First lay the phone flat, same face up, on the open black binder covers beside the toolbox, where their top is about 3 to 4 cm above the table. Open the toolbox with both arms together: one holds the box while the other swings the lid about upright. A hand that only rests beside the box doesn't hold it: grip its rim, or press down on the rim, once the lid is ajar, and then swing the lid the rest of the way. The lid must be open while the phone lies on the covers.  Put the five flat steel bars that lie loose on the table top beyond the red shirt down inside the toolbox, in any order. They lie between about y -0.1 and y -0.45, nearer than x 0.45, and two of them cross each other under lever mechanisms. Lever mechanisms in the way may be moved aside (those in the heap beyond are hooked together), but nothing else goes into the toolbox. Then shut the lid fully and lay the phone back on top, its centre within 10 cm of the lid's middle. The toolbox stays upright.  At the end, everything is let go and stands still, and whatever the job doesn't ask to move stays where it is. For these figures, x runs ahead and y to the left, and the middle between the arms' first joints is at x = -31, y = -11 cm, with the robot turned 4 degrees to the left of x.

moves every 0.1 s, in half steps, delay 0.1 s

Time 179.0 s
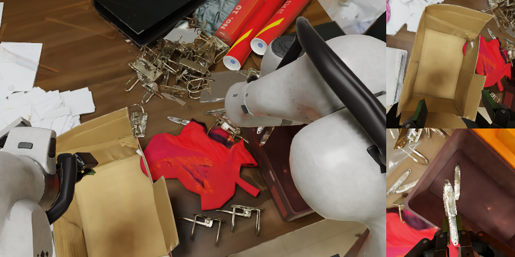C562 R554727377504600507591499459014e553581290 L441671308504595531574476563088e450583172

R552530480499488502490
R541542485500492500490
R529554488500494500490
R527560487500494500490
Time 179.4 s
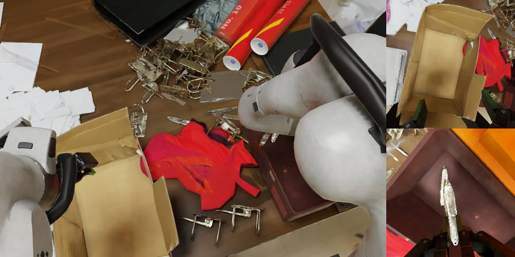C562 R564735373503600507594500466014e555583295 L441671308504595531574476563088e450583172

R516560494
R504558502
R500560500
R500538500
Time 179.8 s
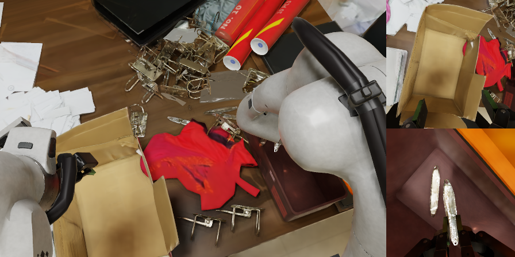C562 R567748372503600506595499468014e553590305 L441671308504595531574476563088e450583172

R497524501
R496522500
R501532498
R502528501
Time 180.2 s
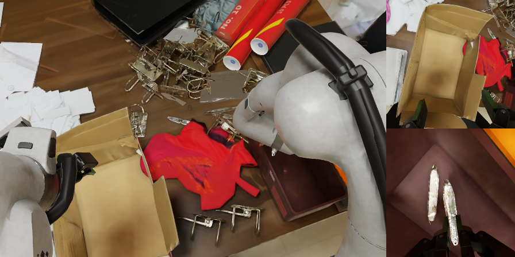C562 R567755372503600507595500468014e554594311 L441671308504595531574476563088e450583172

R497516501
R497510501
R500512500
R500514500
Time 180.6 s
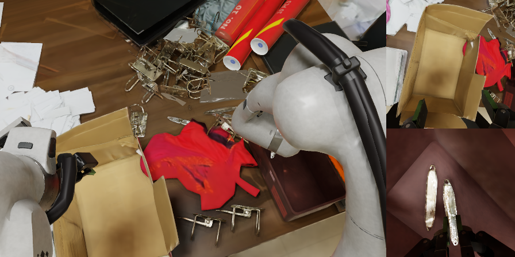C562 R567759372503600507595500468014e554598315 L441671308504595531574476563088e450583172

R500512500
R500510500
R500504500502500501514
R500500500502500501512
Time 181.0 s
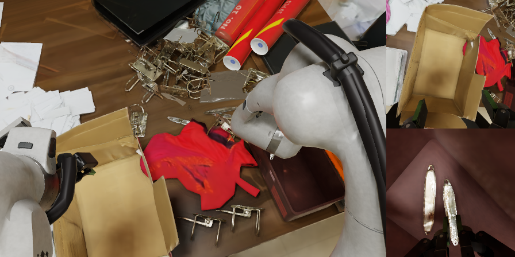C562 R567761372503600507595500468014e555600317 L441671308504595531574476563088e450583172

R500498500500500500512
R499498497500500500505
R499498497
hold
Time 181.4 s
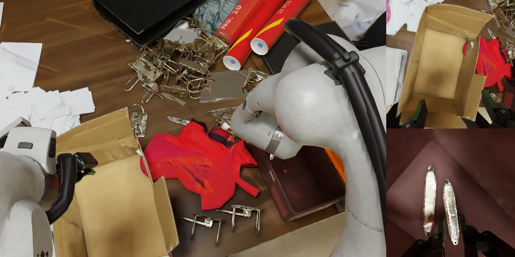C562 R567761372502600507595500467026e555599316 L441671308504595531574476563088e450583172

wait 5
R500450500
R497404501
R477376499497492501500
R467390501498486499500
